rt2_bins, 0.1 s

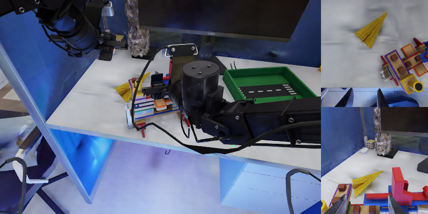R 375 -14 228, 93 34 -17, 33 -94 -9, 48. L 380 144 271, 58 -14 -80, -20 -98 2, 28. Camera -57 8 536, 71 -2 -71, 0 -100 3

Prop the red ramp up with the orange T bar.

0 123 123 117 126 127 127 117 132 117 129 130 126 135 174
